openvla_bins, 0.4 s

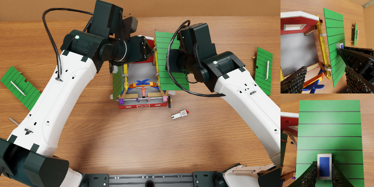R 110 -118 646, -27 -25 93, 96 1 28, 20. L 7 -123 593, 59 -7 80, 80 -6 -60, 59. Camera 789, 0 -35 -94

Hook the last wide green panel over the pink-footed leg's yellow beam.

128 125 130 130 125 127 17 128 128 128 128 128 128 155
